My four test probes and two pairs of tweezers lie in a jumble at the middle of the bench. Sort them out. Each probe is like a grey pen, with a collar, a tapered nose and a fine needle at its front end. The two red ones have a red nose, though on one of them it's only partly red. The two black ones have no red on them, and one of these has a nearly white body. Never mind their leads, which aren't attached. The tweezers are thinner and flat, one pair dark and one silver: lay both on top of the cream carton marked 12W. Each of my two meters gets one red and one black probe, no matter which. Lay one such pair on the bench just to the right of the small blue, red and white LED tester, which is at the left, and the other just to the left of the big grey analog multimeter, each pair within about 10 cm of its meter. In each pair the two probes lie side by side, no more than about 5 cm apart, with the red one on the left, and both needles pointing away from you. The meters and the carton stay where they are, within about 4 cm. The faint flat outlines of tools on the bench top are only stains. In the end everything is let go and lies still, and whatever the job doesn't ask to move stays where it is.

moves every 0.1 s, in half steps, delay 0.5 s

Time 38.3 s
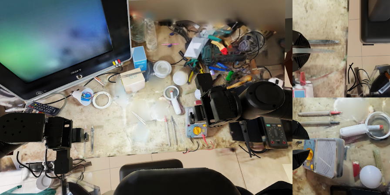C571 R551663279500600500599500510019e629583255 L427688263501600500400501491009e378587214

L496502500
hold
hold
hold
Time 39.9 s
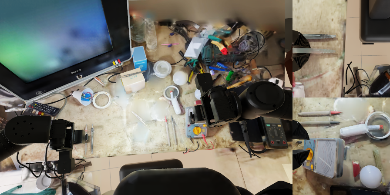C571 R551663279500600500599500510019e629583255 L427693262501600500400501491016e378588216

L500486500
L500472500
L527440513
L550420525
L593436548502494500500
L622462559502486500500
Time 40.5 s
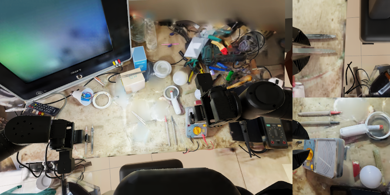C571 R551663279500600500599500510019e629583255 L427692262501600499400501490018e378587216

L635482555500470500500
L633490553500452502500
L633496551500444502500
L636500549500442500500
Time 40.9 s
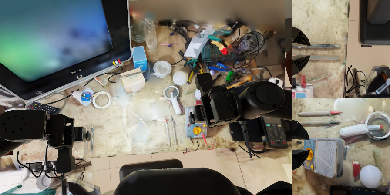C571 R551663279500600500599500510019e629583255 L437681267501600499401501486018e380585222

L630510546500448500500
L626516548500454500500
L591516534500472498500
L560514521500486498500
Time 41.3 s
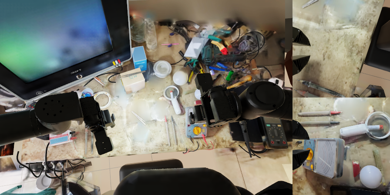C571 R551663279500600500599500510019e629583255 L464678280500600500411500454018e393581247

L525510509500492500500
L512502503
hold
hold
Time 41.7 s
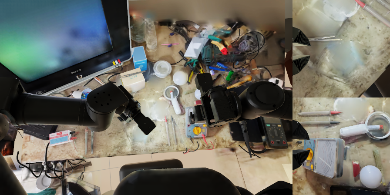C571 R551663279500600500599500510019e629583255 L487680289500600500430500429018e410586265

L504520500500502500507
L504540502500502500507
L500554498498500500506
L498554498
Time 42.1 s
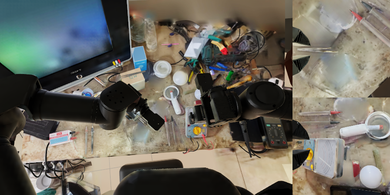C571 R551663279500600500599500510019e629583255 L490682290500600500432500426018e415590269

L498542496
L500528496
L502514498
L502504500
L502500500
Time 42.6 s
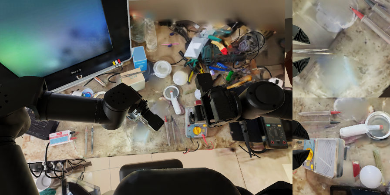C571 R551663279500600500599500510019e629583255 L490691291500600500432500426025e417593269

hold
L502500500502502500475
L502500500502502500475
L500500498500500500483
